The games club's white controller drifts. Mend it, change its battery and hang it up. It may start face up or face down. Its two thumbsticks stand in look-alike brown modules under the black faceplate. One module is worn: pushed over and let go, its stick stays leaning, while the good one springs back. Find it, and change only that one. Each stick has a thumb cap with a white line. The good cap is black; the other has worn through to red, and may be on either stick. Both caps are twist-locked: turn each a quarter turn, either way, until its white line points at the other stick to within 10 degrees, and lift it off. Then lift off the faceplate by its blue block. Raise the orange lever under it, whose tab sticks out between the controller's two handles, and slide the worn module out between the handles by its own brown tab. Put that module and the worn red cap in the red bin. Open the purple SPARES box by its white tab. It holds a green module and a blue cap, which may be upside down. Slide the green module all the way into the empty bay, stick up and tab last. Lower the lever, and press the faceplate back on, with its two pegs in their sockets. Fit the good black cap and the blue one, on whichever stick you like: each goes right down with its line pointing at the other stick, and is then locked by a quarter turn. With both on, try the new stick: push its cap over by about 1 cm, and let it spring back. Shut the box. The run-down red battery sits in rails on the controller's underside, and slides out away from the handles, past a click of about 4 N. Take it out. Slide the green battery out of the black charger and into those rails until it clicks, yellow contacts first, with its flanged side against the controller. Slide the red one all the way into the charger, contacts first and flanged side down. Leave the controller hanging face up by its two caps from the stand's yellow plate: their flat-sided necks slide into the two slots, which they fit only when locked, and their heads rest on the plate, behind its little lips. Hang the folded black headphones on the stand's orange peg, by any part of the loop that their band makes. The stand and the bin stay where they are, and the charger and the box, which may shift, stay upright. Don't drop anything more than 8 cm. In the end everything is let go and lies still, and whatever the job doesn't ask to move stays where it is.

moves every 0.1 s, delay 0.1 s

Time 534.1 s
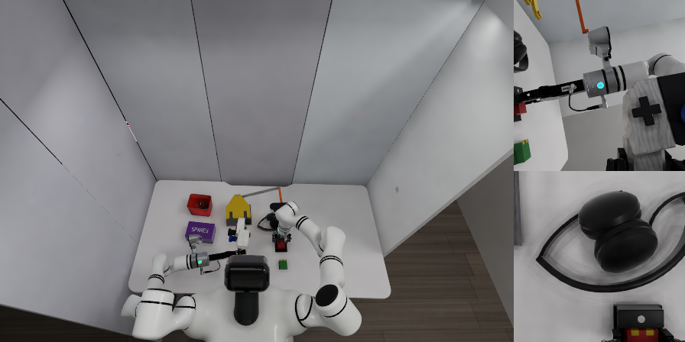C556 R536830370500600499600500503046e568732330 L494780341599495515498403477037e412756284

R501479489
R504478483
R505482478
R505489482
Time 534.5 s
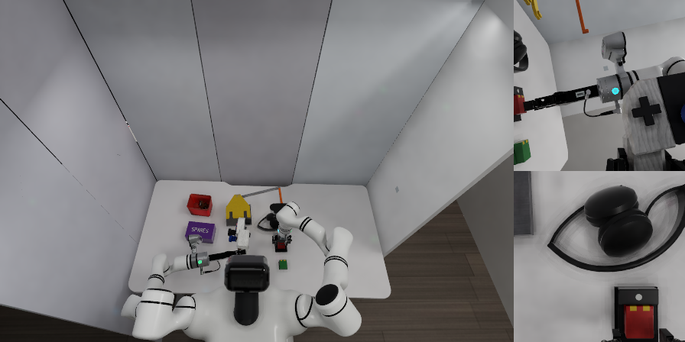C556 R535822364499600498600501503046e573731329 L494780341599495515498403477037e412756284

R505493489
R503497495
R502499499
hold
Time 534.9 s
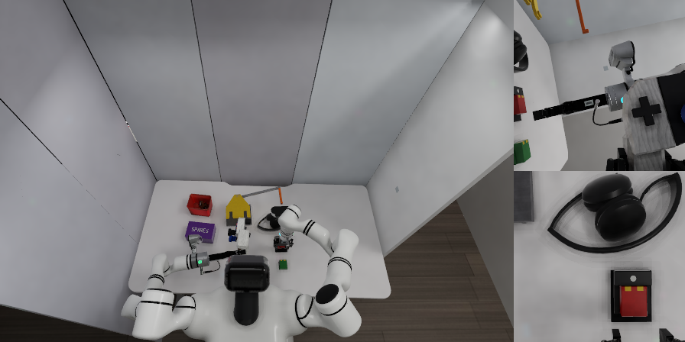C556 R536820360500600498600500503046e577731328 L494780341599495515498403477037e412756284

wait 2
R500500491
R501500482
R503501466
R504501456
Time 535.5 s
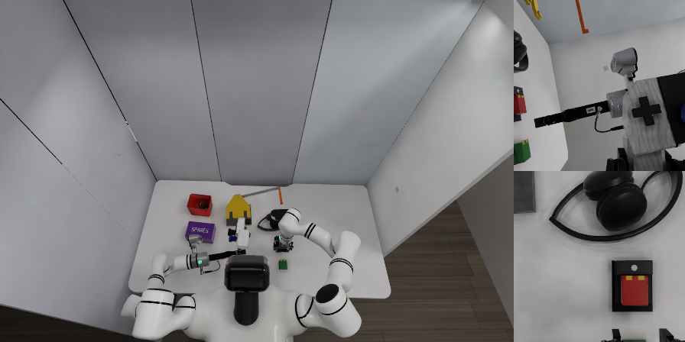C556 R536820355500600499600500503046e579732325 L494780341599495515498403477037e412756284

R504502456500500500500
R505502462e512515478
R503501474e506513483
R501501483500500500500
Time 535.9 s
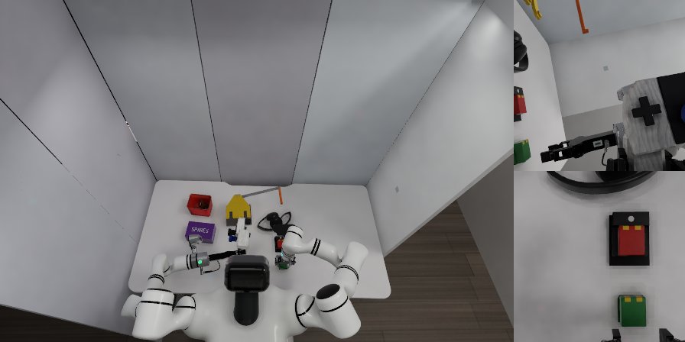C556 R537820339500600499600500503046e585737318 L494780341599495515498403477037e412756284

R499500493
R499501497
hold
hold
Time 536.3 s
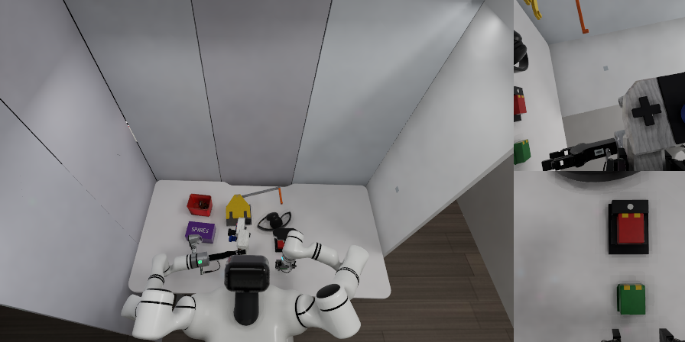C556 R537820336500600500600500503046e586738316 L494780341599495515498403477037e412756284

hold
R499506508
R500512517
R499508513
R497507510
